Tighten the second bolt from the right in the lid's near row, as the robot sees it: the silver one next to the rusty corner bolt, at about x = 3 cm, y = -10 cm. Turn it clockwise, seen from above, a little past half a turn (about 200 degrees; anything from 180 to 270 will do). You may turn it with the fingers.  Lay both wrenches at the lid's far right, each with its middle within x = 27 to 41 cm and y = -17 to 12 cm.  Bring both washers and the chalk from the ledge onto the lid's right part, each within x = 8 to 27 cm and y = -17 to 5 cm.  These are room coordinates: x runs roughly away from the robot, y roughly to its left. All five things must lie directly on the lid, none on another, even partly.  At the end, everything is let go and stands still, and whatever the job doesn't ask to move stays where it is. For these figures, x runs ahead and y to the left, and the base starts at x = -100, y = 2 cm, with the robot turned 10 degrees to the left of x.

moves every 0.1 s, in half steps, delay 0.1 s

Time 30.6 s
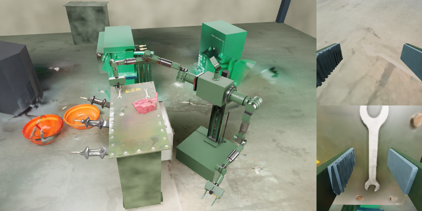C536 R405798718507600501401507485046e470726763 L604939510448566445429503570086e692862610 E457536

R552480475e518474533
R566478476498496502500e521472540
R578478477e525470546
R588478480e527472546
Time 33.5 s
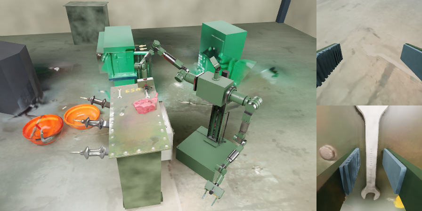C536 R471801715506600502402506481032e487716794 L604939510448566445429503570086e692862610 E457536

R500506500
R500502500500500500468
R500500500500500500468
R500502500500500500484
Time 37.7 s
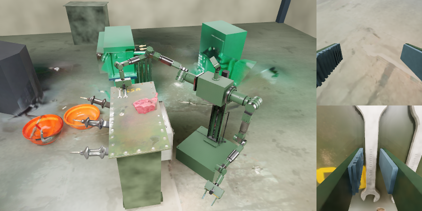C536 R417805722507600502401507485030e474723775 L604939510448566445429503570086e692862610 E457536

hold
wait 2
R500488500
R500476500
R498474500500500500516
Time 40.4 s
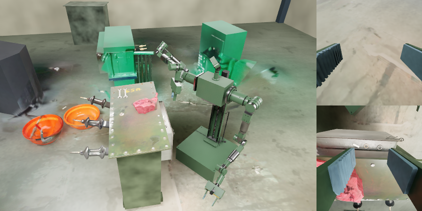C536 R533764639487599493523496403045e501690715 L605939509449566444428504570086e692862610 E457536

hold
hold
hold
R487528483502502502500e495512480
R458602443502508504500e482546439
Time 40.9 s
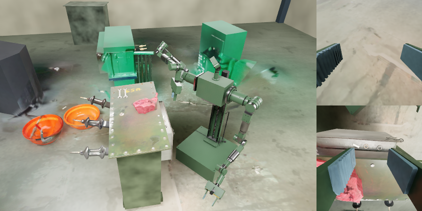C536 R531765637486599493522497403045e500694711 L605939509449566444429504570086e692862610 E457536

R434682411502512506500e469584400
R430726413503510508500e468612383
R448718436505504508500e477612398
R474648468504500506500e488580435
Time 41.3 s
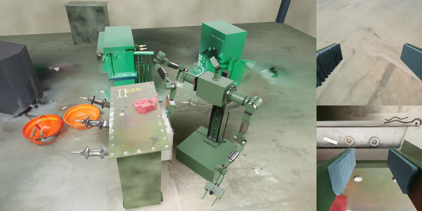C536 R516808620479598496515499401045e496708696 L604939509449566445429504570086e692862609 E457536

R493562491e496534476
R500512498
hold
hold
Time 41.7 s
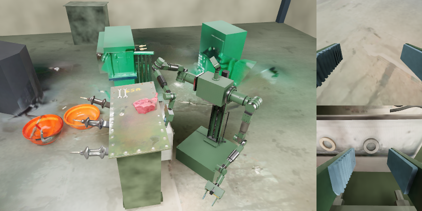C536 R516816619479598497515500401045e495716689 L605939509449566445429504570086e692862610 E457536

hold
R498512500
R496524500
R494524500
R494522500
R496520500
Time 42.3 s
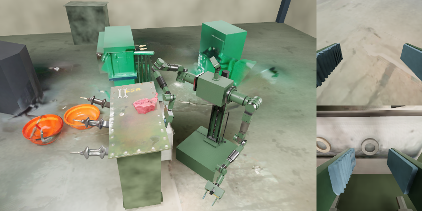C536 R515820618479598496515500401045e494718688 L605939509449566445429504570086e692862610 E457536

R498518500
R498514500
R498512500
R498510500
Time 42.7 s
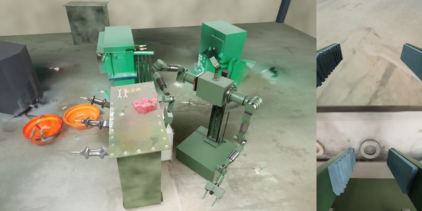C536 R514823618479598496515499401045e493719688 L605939509449566445429504570086e692862610 E457536

R498508500
R500506498
R500502500500500498460
R500500500500500498460
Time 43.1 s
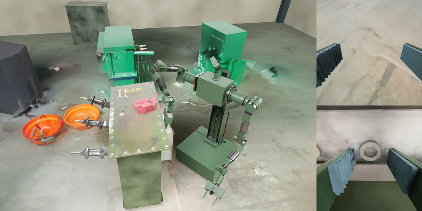C536 R515824618479598496516500401029e493720687 L605939509449566445429504570086e692862610 E457536

R500500498500500500471
R500502500500500500472
R500502500500500500472
R502488500
R506476500
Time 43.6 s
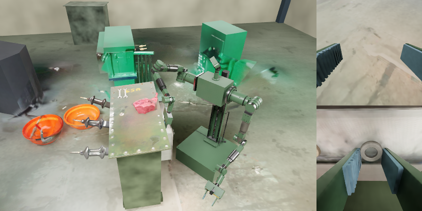C536 R514824618479598497515500401029e493720688 L605939509449566445429504570086e692862610 E457536

R506474500
R506474500
R504484500
R500494500
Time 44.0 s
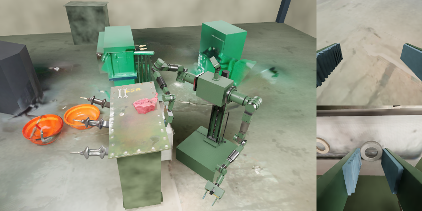C536 R516819618479598496515500401029e494717689 L605939509449566445429504570086e692862610 E457536

hold
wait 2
R502480526506502502490e503484510
R505428593518502507490e509440545
R508372669529502514490e520396588
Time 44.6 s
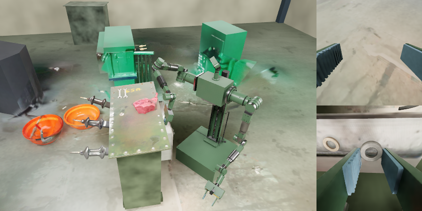C536 R516815624477597501515505401029e495713692 L605939509449566444429504570086e692862610 E457536

R508340723534504523490e531376621
R504340739536504527490e540382633
R502366711532502526490e543410622
R502416635519502517490e530448578
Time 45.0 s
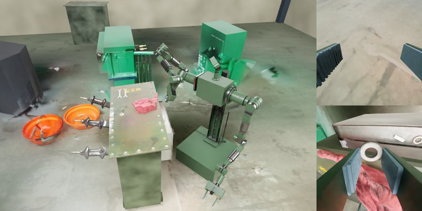C536 R518780676460587529509536407029e501691715 L605939509449566444428504570086e692862610 E457536

R500468550506502506490e512480533
R499496508
hold
hold
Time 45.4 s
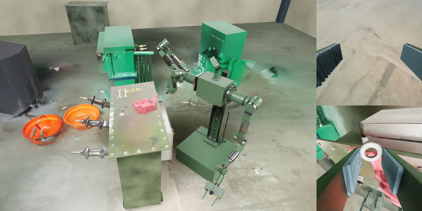C536 R518776683458585532507538408029e503686725 L604939509449566445429504570086e692862609 E457536

hold
R484500497498506500490e493502510
R442504494488522497490e473508542
R386510498476540494490e448520585
R332518516468556494490e434534620
R296532550466566494490e432550644
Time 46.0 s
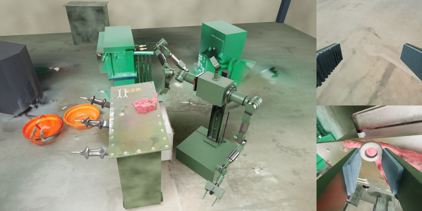C536 R495778683469591528481524405029e495691739 L605939509449566444429504570086e692862610 E457536

R281548591468568496490e439562652
R291566623474566496490e453570647
R323576640482558497490e467570626
R374572629490546499490e481560597
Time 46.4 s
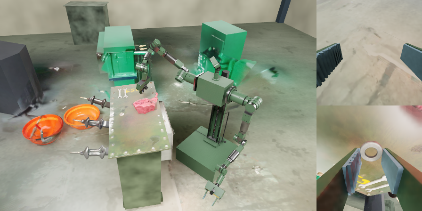C536 R451791707484596522438507422029e485702766 L605939509449566444428504570086e692862610 E457536

R430550585496528500490e490538557
R476520532498510500490e496516522
R496504506
hold
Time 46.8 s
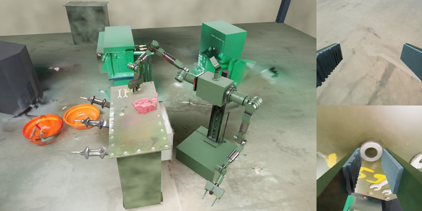C536 R442798719487597522429506430029e483709777 L604939509449566445429504570086e692862609 E457536

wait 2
R502510500
R502520500
R502522500
R502520500
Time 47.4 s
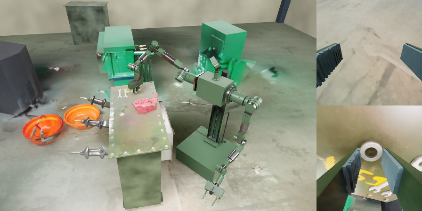C536 R442800718486597521429505430029e483709777 L604939509449566445429504570086e692862609 E457536

R502514500
R502512500
R500512500
R500508500500500498518
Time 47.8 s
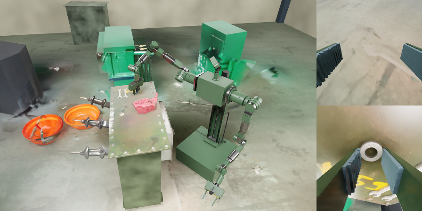C536 R443803718486597521429505430029e482710777 L604939509449566445429504570086e692862609 E457536

R500502500500500498518
R500500500500500500511
hold
hold
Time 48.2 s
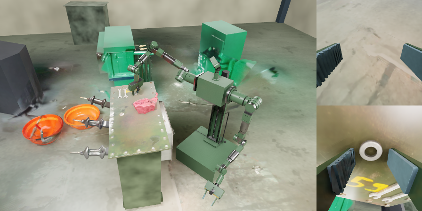C536 R443803718487597521429505430046e482710777 L604939509449566445429504570086e692862609 E457536

hold
R500490500
R498478500
R498484500
R500484500
R498476500
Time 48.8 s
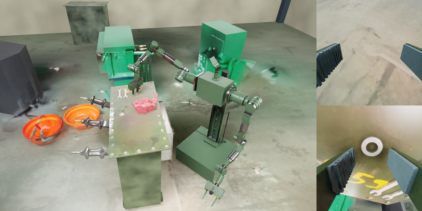C536 R442800719487597521429506430046e483710777 L604939509449566445429504570086e692862609 E457536

R498476498
R500488498
hold
hold
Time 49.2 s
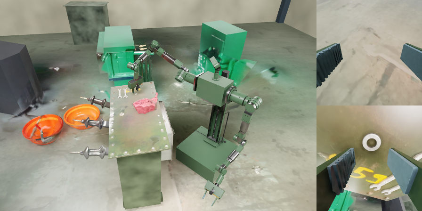C536 R442797718487597521429506430046e484708776 L604939509449566445429504570086e692862609 E457536

hold
R528482466498488500500e505488486
R610442385498458498500e518452443
R712410330504426498500e539416394
R787414349516406499500e565400366
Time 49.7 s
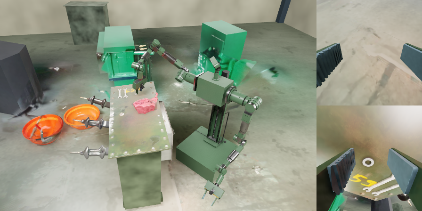C536 R466786697483597516453507412046e489699765 L604939509449566445429504570086e692862609 E457536

R796446418528404502500e583404361
R741478486532418506500e586426384
R643494516524450506500e561456426
R551500510510482503500e526484470
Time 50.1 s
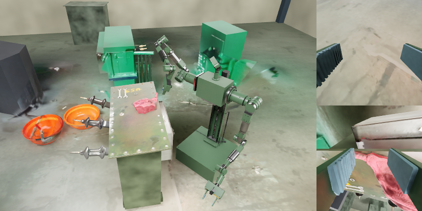C536 R517779688470593522509525404046e501684743 L605939509449566444428504570086e692862610 E457536

R508500503
hold
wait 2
R498514476496500498500e493506481
R490550411488498493500e474526438
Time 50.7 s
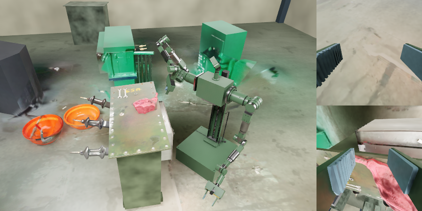C536 R518779686469593521510525404046e502685735 L605939509449566444428504570086e692862610 E457536

R483596346481498487500e454554390
R481634314475498480500e445582366
R486650319475496482500e447598370
R494636353481496487500e461596389
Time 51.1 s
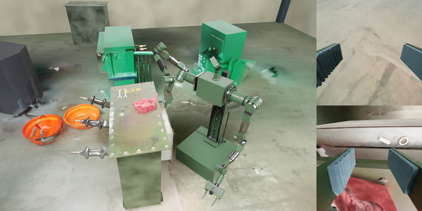C536 R513804649480598503514506401046e494696717 L604939509449566445429504570086e692862609 E457536

R500592410489498489500e477566432
R502538468496500496500e492528475
R500508496
hold
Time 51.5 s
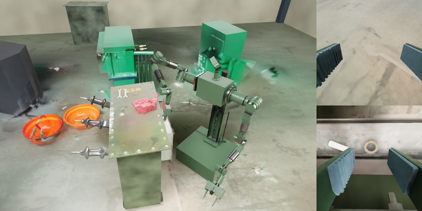C536 R514817638485599498515500401046e490707704 L605939509449566444428504570086e692862610 E457536

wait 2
R500512500500500500494
R498522500500500498495
R498524500
R498522500
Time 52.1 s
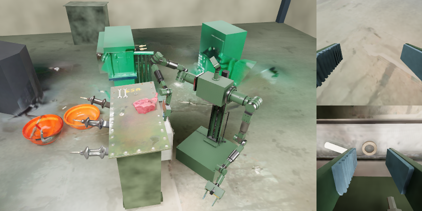C536 R514819637485599498515500401041e490708704 L605939509449566444428504570086e692862610 E457536

R498520502
R498518502
R498512500
R500508500
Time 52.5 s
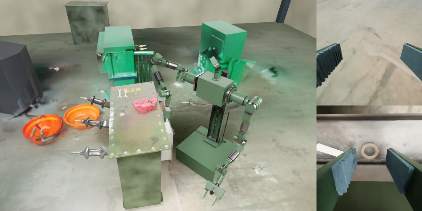C536 R513823637485599498515500401041e489710703 L605939509449566444428504570086e692862610 E457536

R500508500
R498508500
R498506500
R500502500498500500460
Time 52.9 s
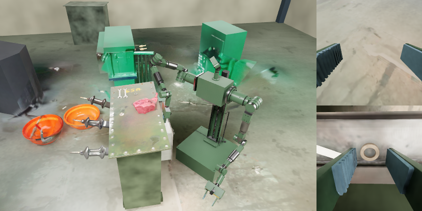C536 R513824637485599498515500401041e489711702 L605939509449566444428504570086e692862610 E457536

R500502500498500500460
R500502500500500500476
R500500500500500500476
R500500500500500500476
R502490502
R504476500
R504472500
